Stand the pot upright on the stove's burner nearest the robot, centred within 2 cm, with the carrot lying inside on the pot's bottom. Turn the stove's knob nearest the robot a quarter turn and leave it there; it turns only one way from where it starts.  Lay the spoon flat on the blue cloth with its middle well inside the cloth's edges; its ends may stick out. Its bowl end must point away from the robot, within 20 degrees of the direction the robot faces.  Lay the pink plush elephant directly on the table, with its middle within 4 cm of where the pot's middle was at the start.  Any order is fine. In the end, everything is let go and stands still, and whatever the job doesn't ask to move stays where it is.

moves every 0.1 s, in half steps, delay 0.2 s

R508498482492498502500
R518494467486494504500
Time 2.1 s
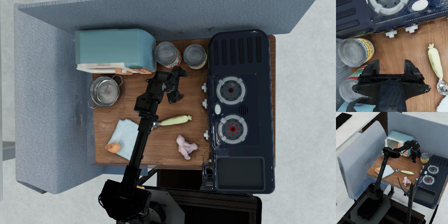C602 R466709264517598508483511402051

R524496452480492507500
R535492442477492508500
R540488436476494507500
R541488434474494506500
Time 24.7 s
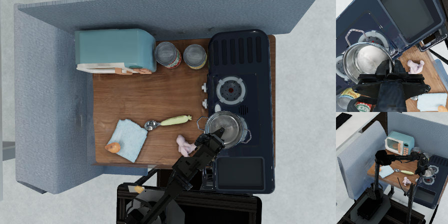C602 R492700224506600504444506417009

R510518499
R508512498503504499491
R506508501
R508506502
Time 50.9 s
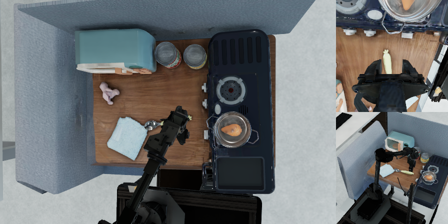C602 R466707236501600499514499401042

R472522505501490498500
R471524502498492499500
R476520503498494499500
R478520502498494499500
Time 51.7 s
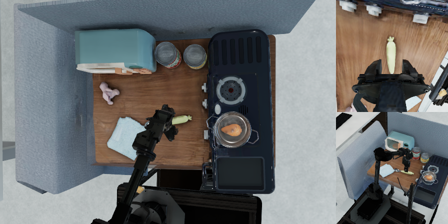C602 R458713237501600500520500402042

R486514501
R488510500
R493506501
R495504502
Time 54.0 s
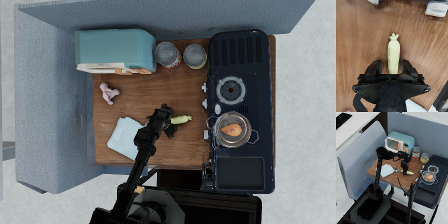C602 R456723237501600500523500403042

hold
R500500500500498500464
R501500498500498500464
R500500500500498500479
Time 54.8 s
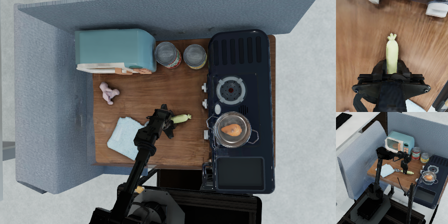C602 R456723237501600500524500403020

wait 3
R497476501500506500490
R493452501503514499490
R484454496503524499490
R477462492503530499490
R475474488501532498490
R474478490503534499490
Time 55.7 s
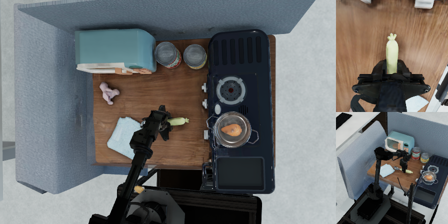C602 R453718236501600499508499400020

R472482489503534499490
R472484489503534499490
R470486488503534499490
R470488488501534498490
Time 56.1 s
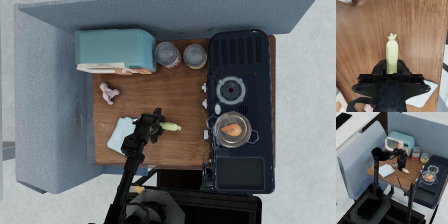C602 R448715233501600499480500402020

R472488489500534500490
R472488489501532498490
R473490487503534499490
R473488487503534499490
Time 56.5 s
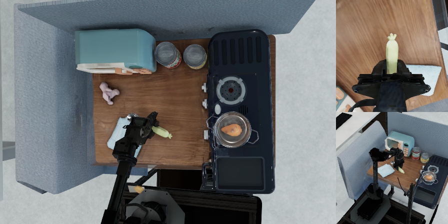C602 R442714231501600499454499411020

R473488487503534499490
R472488489503532499490
R472490489503532499490
R472490489503534499490
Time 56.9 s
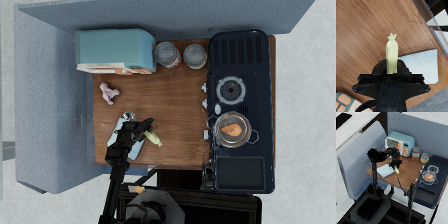C602 R437713228501600499432499427020

R472488489501532498490
R472488489503532499490
R472490489503534499490
R472490489502534501490
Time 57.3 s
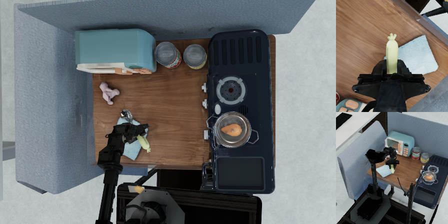C602 R431713226501600498414500448020

R472492489502532501490
R471494491503534499490
R472502489503534499490
R473508487500532500490
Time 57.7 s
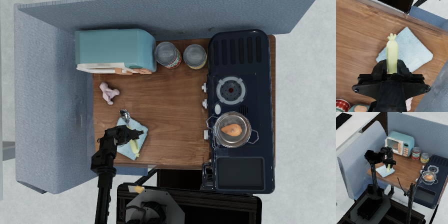C602 R426712224500600498403500474020

R480516491500522500490
R486520497503510499490
R492520498500508500490
R496518495498506499490
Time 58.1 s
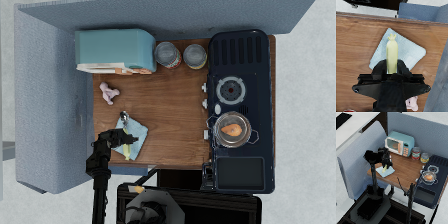C602 R422715222500600499400500492020

R497516498500506500490
R497514498
R497514498500506500490
R496512500500508500490
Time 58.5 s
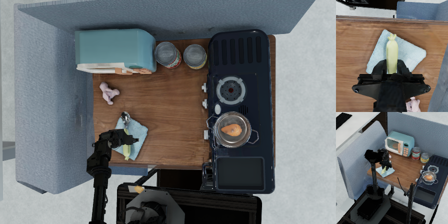C602 R421718221500600498400500495020

R497508498
R497504501
hold
hold
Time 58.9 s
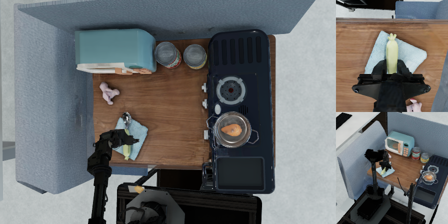C602 R420720221500600498400500497020

hold
hold
R500498500502502501514
R500498500500500500514
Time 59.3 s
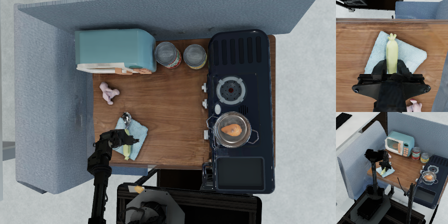C602 R420720221500600498400500498020

R500498500500500500511
hold
R499478502
R500458504503500499500
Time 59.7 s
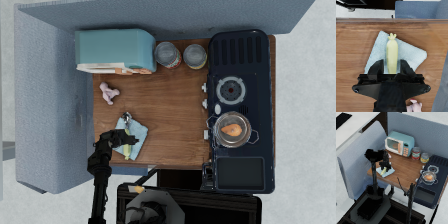C602 R420720221500600498400500498033

R502440505
R504426509506502501500
R502420508506502501500
R502418508
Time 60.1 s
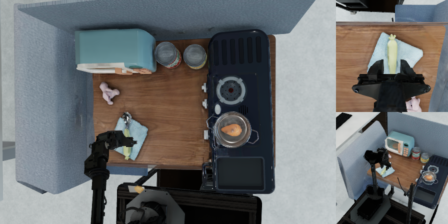C602 R420712220501600496400500498033

R502446508
R502478505
R503494502
R503494502
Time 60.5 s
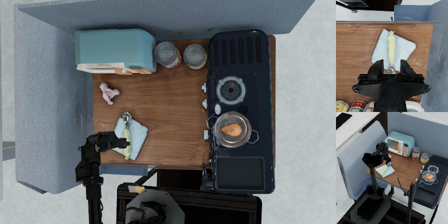C602 R420702221500600498400500498033

R505494503
R503496502
R503496502
R501496503
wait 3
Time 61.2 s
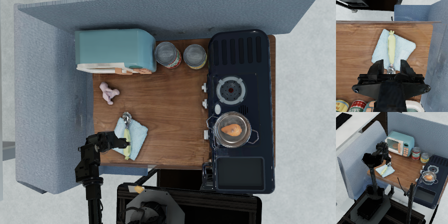C602 R420701221500600499400500498033

hold
hold
hold
hold
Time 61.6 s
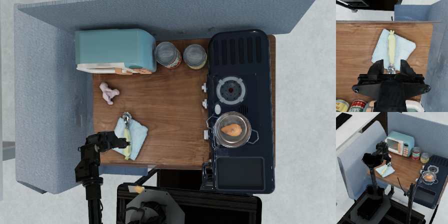C602 R420701221500600499400500498033

hold
hold
hold
hold
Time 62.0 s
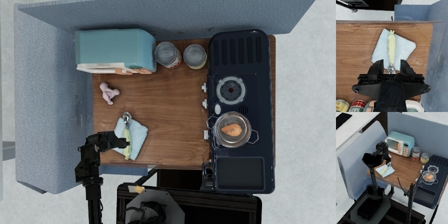C602 R420701221500600499400500498033

hold
hold
hold
hold
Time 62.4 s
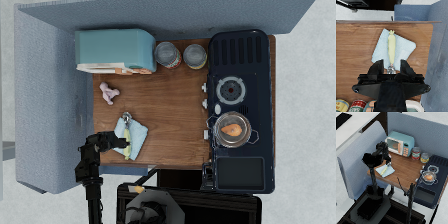C602 R420701221500600499400500498033

done
